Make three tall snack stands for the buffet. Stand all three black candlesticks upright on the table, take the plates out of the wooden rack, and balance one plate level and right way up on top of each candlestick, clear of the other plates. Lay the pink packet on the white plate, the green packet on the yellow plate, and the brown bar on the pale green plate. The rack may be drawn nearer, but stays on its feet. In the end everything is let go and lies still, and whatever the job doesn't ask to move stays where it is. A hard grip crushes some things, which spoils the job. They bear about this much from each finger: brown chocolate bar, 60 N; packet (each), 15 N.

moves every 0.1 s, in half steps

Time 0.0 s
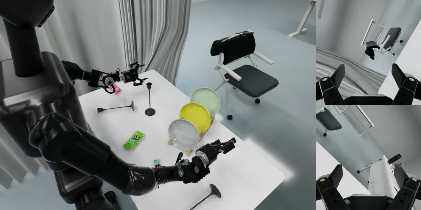C543 R578674382578509562545424453088e483638315 L480678523585504552482409537088e381639460

R484514477505504511500 L481512482486500503500
R471528454507510522500 L463522465475498505500
R474530453504510519500 L460522473481498504500
R473528455505508518500 L460522473479500505500
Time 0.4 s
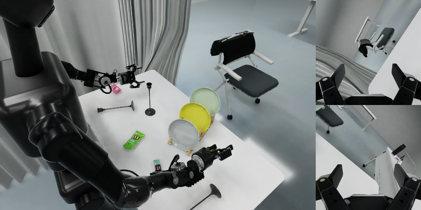C543 R573677376580515558551432447088e478639307 L475682517585513551483415549088e373638460

R467530449509510523500 L456526468472498505500
R469532450504510522500 L460520470478498504500e449502490
R469530450505510521490 L458524469478500504492e452500489
R467530446508510524490 L453528463472498505492
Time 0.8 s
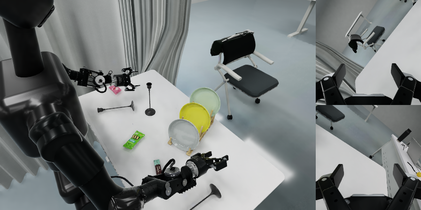C543 R567683366581525553557444440082e473640298 L468686510584525548485425564084e363637460

R469532450505508521493 L458524469477498506495
R468528451505510521491 L460522470478500504492
R464534446508512524492 L456526465474498506493
R469530453507508522494 L460522470478498507495
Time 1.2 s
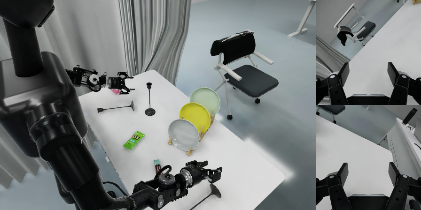C543 R560689357579535549561457433071e467640291 L460691503582536544487437576075e355635459

R470530451505508521491 L461520469478500504492
R467530446508512524492 L456524465473498504493
R468530451505510521495 L460522470478498504495
R467530453505508521491 L459522467477500506492
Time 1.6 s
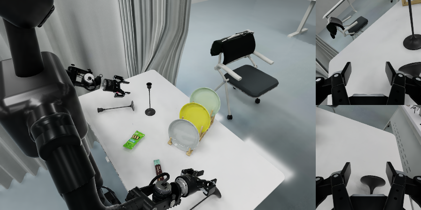C543 R554695347577545546561471427063e462638285 L452695496581545537488451586067e349632458

R464532446508510524492 L456524465474500506493
R469528453505510521494 L460522470478498507500
R468528451504510522493 L460522470477498506493
R464532449508510524493 L457524464473500504493
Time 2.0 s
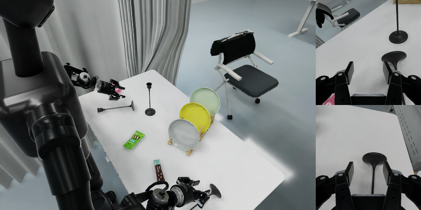C543 R547701338572555544560485421053e458636280 L445700489579554528489467594058e344628457

R470528451505508521500 L460522470478500504495
R469528453505510521500 L460522470479498505494
R469526453505510521500 L463518470478498504495
R469526457505508521500 L465518469479500505500
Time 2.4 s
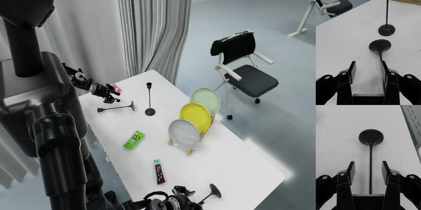C543 R541706329565563542556498417050e455634277 L437704482577560519489483598051e340626457

R481516470504506512500 L477512484488500504500
R494508484 L480510487489498502500
R497504493 L480510487489498502500
R499500497 L480510487489500502500
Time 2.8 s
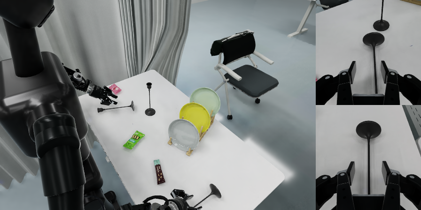C543 R539707327564565542554500416050e454633276 L433706479576563514489491599051e339624456

L485508490492500502500
L486506493493498503500
L488506492493498503500
L488506492493500500500
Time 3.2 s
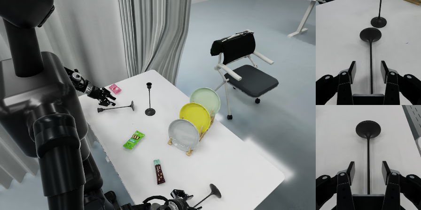C543 R539708327564565542554501416050e454633276 L431707477576565511489496599051e338623456

L488506492493500500500
L489506495
L494502498
hold
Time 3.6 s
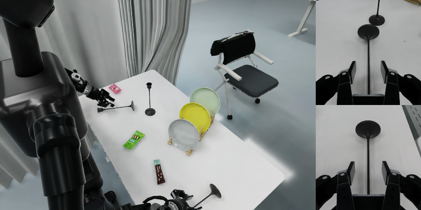C543 R539707327564565541554501416050e454633276 L429709475575565509489499599051e338623456

hold
hold
R505520503500500500491 L508518503500500500491
R510540507500500500491 L512538503500500500491
R512546511500500500486 L517544500498500499486
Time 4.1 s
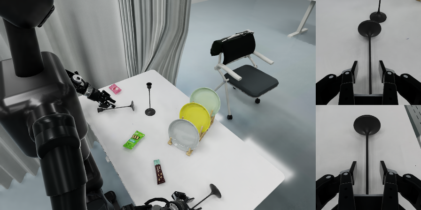C543 R540713326564565541554500416041e455635278 L430713476575565510489499599042e340627455

R514540512500500500491 L518542498498500499491
R511536512500500500489 L516536498498500499489
R509532511500500500493 L516532498498500499493
R504518508500498500468 L510518500500500500468
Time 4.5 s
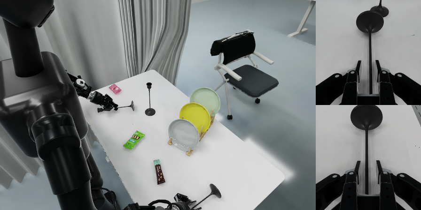C543 R542719328564565541554500416023e458639284 L433720477575565509488499599024e344632454

R503504507501498498471 L505504496500500500471
R502500504501500498483 L502500497500500500483
R501500503500500500493 L501502498500500500494
R501500503500500500493 L500502500500500500494
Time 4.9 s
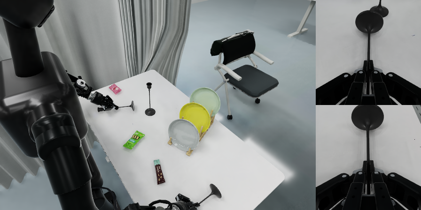C543 R543719328564565541554500416008e458639284 L433720476575565510488499599008e344632454

R501502503500500500493 L501502498500500500494
R501478503498498499493 L501480498502502501494
R499454502496498499493 L500458500503504502494
R510436500483492493493 L503456507514514507494
R515434503472484488493 L502468511524522511494
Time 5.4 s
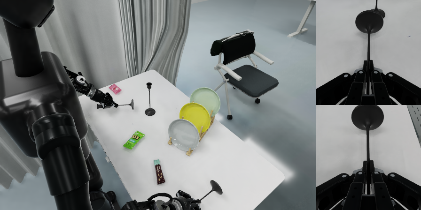C543 R543711329564567538557492419008e458635280 L433714476573568509495492600008e343628456

R524430511470482487493 L509472516525524512494
R529432515471482490493 L514474519525522512494
R525450512481488492493 L513480516517514507494
R530450516482488490493 L516482516517516504494
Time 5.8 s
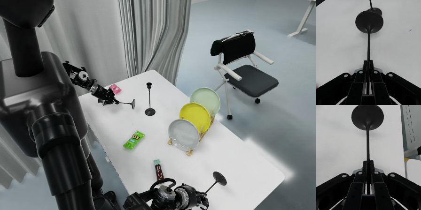C543 R548700331564570533565475428008e463629277 L435711479569572509510478597008e344624460

R535448519475484490493 L515484520522520510494
R534452518482488490493 L515484517517514507494
R532462517484490492493 L520480521517516507494
R530470516480488494493 L519482525523522513494
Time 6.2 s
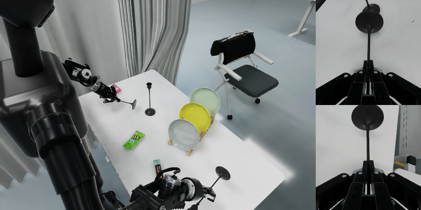C543 R553693334564572528569462439008e470625278 L437709483564576511525466591008e348622464

R526472515459458482493 L530474535528524512494
R513486506437432472493 L531472536528524512494
R508492496429424469493 L531474536525524512494
R511488498430424467493 L532474539527522511494
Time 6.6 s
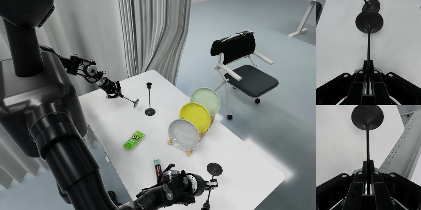C543 R554692336564571527574433499008e478616279 L442705489559580515544453577008e354620468

R509488497429424469493 L531476540528522512494
R507490500429424469493 L531476536527524514494
R509488501432424468493 L535474538527524514494
R508492503431422470493 L535474538527522514494
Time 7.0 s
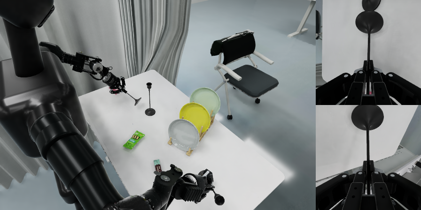C543 R554691336565571527538439569008e484608281 L446701497553582521561446557008e361618471

R507492500431424470493 L533476537525522512494
R509490501431426470493 L534476535525524512494
R522488510449450480493 L532476534526524515494
R537484520467476488493 L534476532526524515494
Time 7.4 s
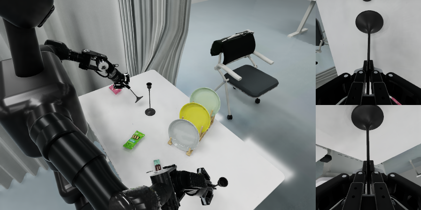C543 R557690337565572524493474596008e488605284 L451698504547583528576445535008e369616473

R541498525473484489493 L534476532524524514494
R535518526473484489493 L531478533524522514494e544476510
R535530526473484489493 L529480532524522514494e544474510
R536532529472484491493 L534474535527524514494
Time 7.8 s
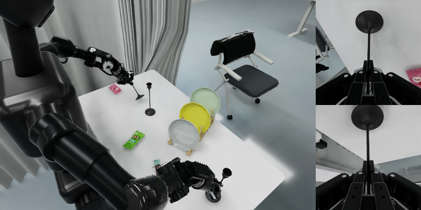C543 R565694340568571517480495598008e492609292 L456695510543583536586451512008e377613475

R521518522485490494493 L531478533527524514494
R507504514 L527484528526524515494
L525488527525524517494
Re505490506 L528488526523524516494e542480499
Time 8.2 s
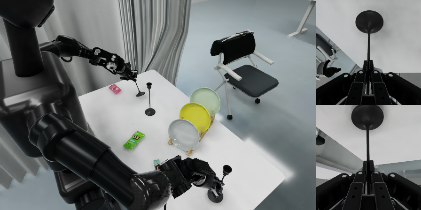C543 R566696342569571516478500597008e493611296 L460693516540581543592462488008e384611475

Re505490506 L525492527523524516494e543480498
R503494502 L529488529526524515494
L528496526526524515494
R498502496 L526504522524524514494
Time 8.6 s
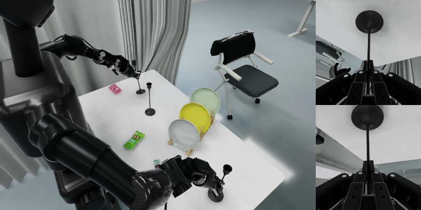C543 R566696343569570516477500597008e494610296 L465692522539577551591477466008e391610474

L523508523523522516494
L518510520520518513494
L518508512516514508494
L513508509512512508494
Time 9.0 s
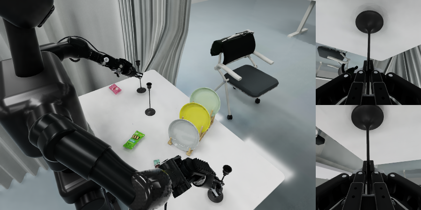C543 R566696342569571516477500597008e494610296 L468694526539573556587491452008e396612472

L509510508508510506494
L508508510508508506494
L506510509508508506494e521502490
L507510507508508506494e521502490
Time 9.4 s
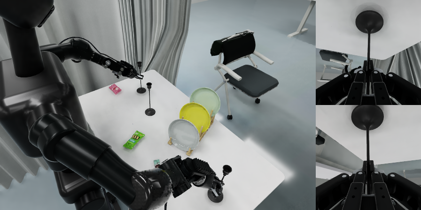C543 R566696342569571516477500597008e494610296 L469696527539572558585497447008e399613470

L510502510509506504494
L508500506504504501494
L504500501
hold
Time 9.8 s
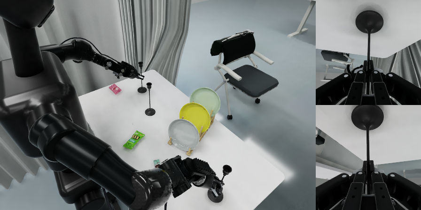C543 R566696342569571516477500597008e494610297 L470697528540570559583499444008e401614469

hold
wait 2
R502506501 L499504502
R501512503503500499493 L498508499498500499494
R499510502502500501528 L499512497
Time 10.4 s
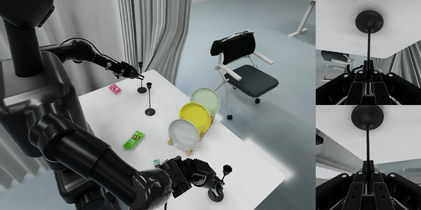C543 R567696343569570517477499597010e494610297 L470697528540570559583499444008e401614469

R497508498501502503528 L499512497497498498494
R498504499500502500522 L499506497497498498529
R500502500500500500505 L502502497498500499529
L501500498498500499522
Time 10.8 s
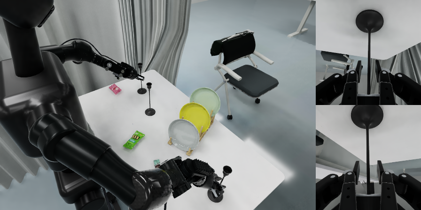C543 R567697343569570517478498598034e494611297 L470699528540571558583498445030e401615469

R498504499 L501500498498500499505
hold
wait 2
R482482495
R465464491
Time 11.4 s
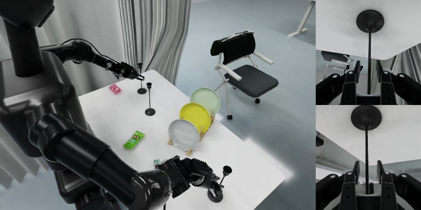C543 R564695343569571517477498597034e494609295 L470698528540571558583498445035e400614469

R456454494509504508500 L496490492
R453454502516508516500 L490482483
R459464525523510520500 L485468480
R462474545528510524500 L480462477
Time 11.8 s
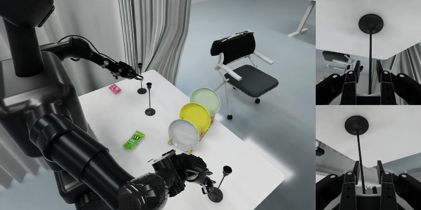C543 R555688344562575521483486598034e492603289 L468696524540571557583497445035e397611471

R468480561528510524500 L486472488
R472484566525510524500 L494488501
R482490548516504516500e510492514 L498496506
R485490548517504514500e510494517
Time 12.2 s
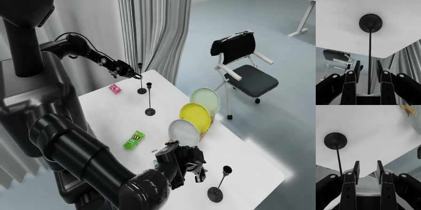C543 R549686356551580531493468594034e493602290 L467693522541571557583497445035e395608473

R484488559524508519500
R487490551517506514500
R487492551516506516500
R485490565523508523500 Le510490500
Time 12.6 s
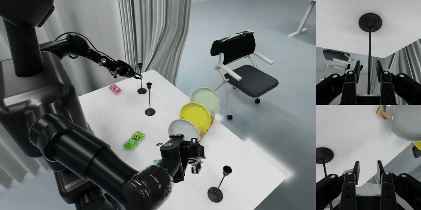C543 R545684367541582541505453588034e494603294 L466693523540571557583497445035e395608473

R491490549517506514500 Le511488498
R491490549517506514500 L507496497
R485488565523510523500
R491490549516506516500e510500521
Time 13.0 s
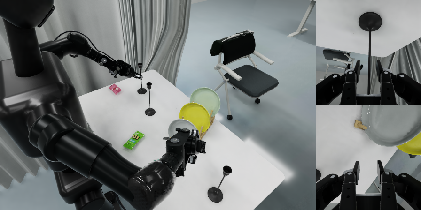C543 R543682378533580550516443581034e496606298 L467692523541571558583497445035e396607473

R492490548519506515500e510498521
R491482559524508521500
R486480570526508525500
R487480573528510526500
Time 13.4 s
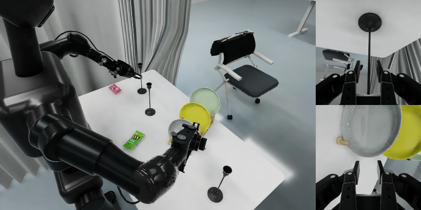C543 R541679390524575561531434569034e497608302 L467692523540571558583497445035e396607473

R487484566528510524500
R486488556523508520500
R488492543518506517500
R490494537513506513500 Le508490498
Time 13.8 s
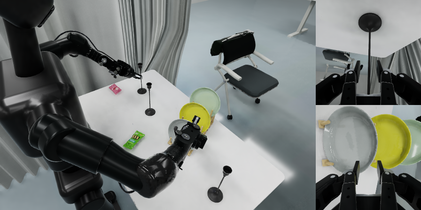C543 R539676401518568571544430556034e497612307 L466693523540571558583497445035e396607473

R491498528509504511500 Le511490498
R491496523509502508500 L504496501
R492498519507502507500
R493498517507502507500
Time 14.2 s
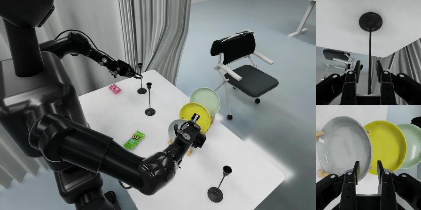C543 R537676405515565575549429551034e497614309 L467692523541571558583497445035e397606473

R494498515507502504500 L497502501
R497498515507504504500
R495498514505504506500
R498498511504502505500
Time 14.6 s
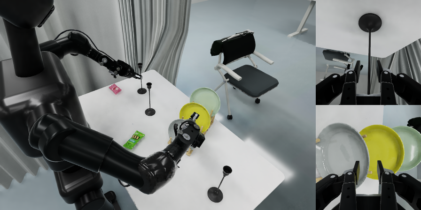C543 R536675408514562577552429548034e497615310 L467692523540571558583497445035e397605473

R499500504
hold
hold
hold
R507512514
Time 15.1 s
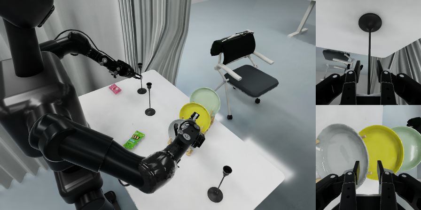C543 R537676408514562577553429547034e497615311 L467692523540571558583497445035e398605473

R514526526499498502500
R514528533497498501491
R512526532497498501491
R510522528499498502491
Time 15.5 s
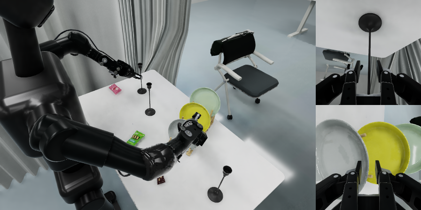C543 R539681413513563577553430548027e497618319 L467692523540571558583497445035e398605473

R509520523498498499495
R504510515498498499475
R500502507500500500477
R501498503500500500489
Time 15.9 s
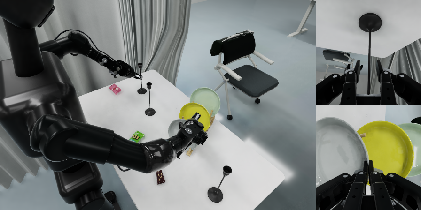C543 R541684416513563576553431549005e496619325 L467692523540571558583497445035e397605473

hold
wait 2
L502490472502508494500
L505482443502516487500
L500486447500514490500
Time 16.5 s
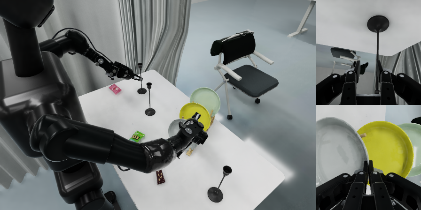C543 R541683416512563576553431549005e496619325 L468690515548568555579493439035e394604474

R502490501 L496484449500514490500
R504478505 L500478440502516487500
R505470506 L498480431500518486500e481480506
R504480505 L496488459500510493500e492486504
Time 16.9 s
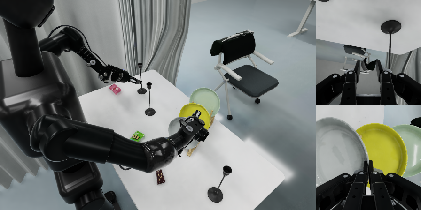C543 R541680417512564576553431549005e497618325 L468687504560563549571487431035e390601475

R505472506 L499484458501512491500
R508458510 L503476442502514487500
R511446512 L498482428499516487500
R510466507 L498492457500510493500
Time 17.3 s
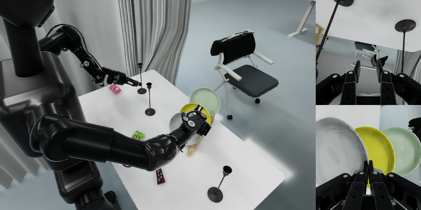C543 R542673419512564576553431549005e498614324 L469682492570557543562482424035e388600476

R501476506498508503496e509474497 L498492460500510493500
R491478506493514510496e509470494 L505482443502514489500
R489468509492516509496 L507482430501516488500e479522503
R494480505495510504496 L503490456500510493500e474524502
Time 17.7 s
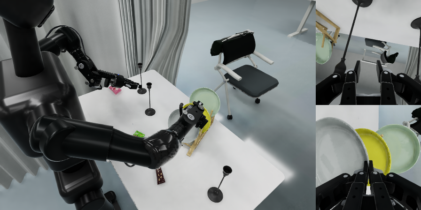C543 R541669420515568572561437547005e500610324 L471678481578550537552478418035e387602476

R486482510497510505496 L500496461497508493500
R480484508492516509496 L510486446501512488500
R471476514492518512496e507468507 L518480430502516487500
R483482508496510507496e507470507 L509494455500510493500e482530498
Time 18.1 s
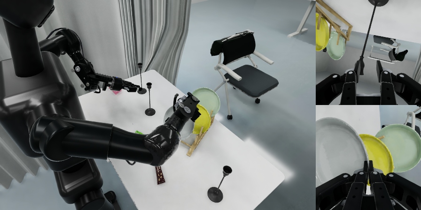C543 R536667421518573566571444543005e501607325 L474674471585543530543475413035e387605476

R487480508495510504496 L516490458500512493500e475536498
R483482508492518509496 L517492454500512490500
R469478513490518510496 L524486439500514486500
R478484511496510507496 L518490459501510491500
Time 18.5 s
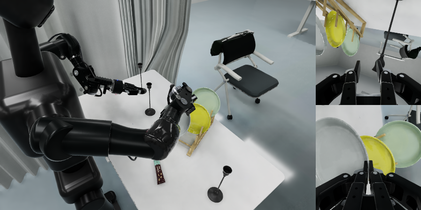C543 R533664422521578559578451538005e501603327 L479671461591535522533473410035e386611475

R479484513496508507496e503470517 L523492462500510493500e490532493
R480484508492516509496e502462526 L534484453502514489500e488540489
R481474514493516507496 L530488448501514488500
R485482512497510505496 L520494463500510493500
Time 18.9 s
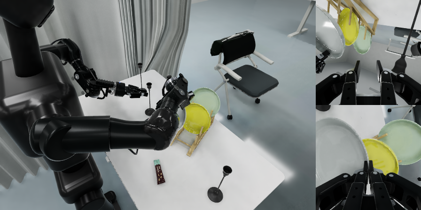C543 R529661423521582553585457532005e501598331 L484668453595529515523472407035e385616473

R483488510497508505496 L522490471500508493500
R484490509494510505496e498470521 L524488475500508493500e488532489
R486488510497508505496e497464522 L523488477500508493500e482538488
R497484508497506501496 L510502485499504497500
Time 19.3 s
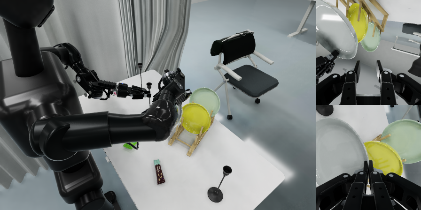C543 R526660425521585549588463528005e501594335 L489666448597524509516471405035e385621471

R498490503497506501496 L509502487499504497500
R495494504498504503496 L511494488501504496500
R494494505498504503496e497476512 L511494491e488524489
R495494504e495470514 L511494491501502496500e486528488
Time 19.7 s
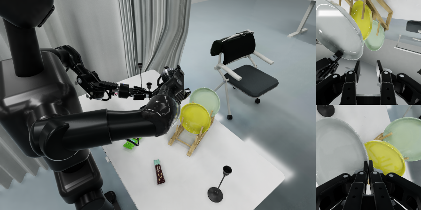C543 R525659425520587546591466525005e500591337 L492664445598521506512472405035e385624470

R498490506498504499496 L505504489499502497500
R498492503 L506502492
R498496503 L505496496
Re498488503 Le492508497
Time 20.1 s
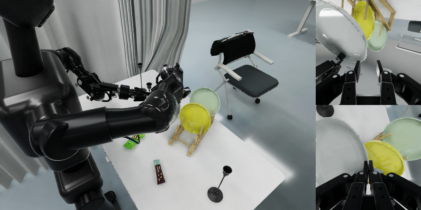C543 R524658426521587545591466523005e500588338 L493664443598520505511472405035e384626469

Re498488503 Le492506497
R502496501
hold
hold
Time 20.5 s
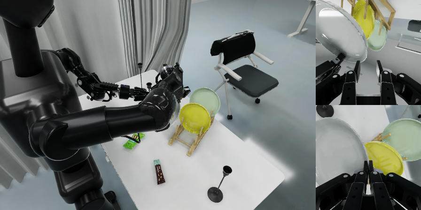C543 R524657426521587545591466524005e500587339 L493664443598520505511472405035e384627469

hold
hold
hold
hold
